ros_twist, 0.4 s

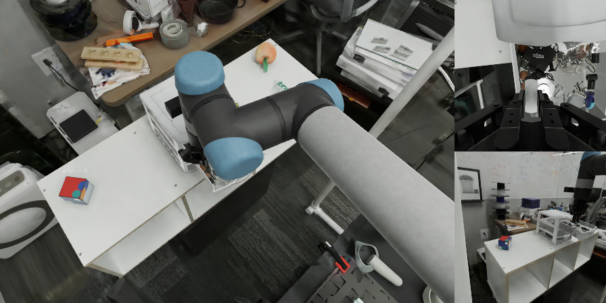R 543 -17 191, -1 0 -100, -12 -99 0, 16. Camera 270 155 844, 35 -29 -89, -64 -77 0

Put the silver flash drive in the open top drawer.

twist: {linear: {x: 0.000, y: 0.000, z: 0.000}, angular: {x: 0.00, y: 0.00, z: 0.01}}
gripper: {position: 0.000}
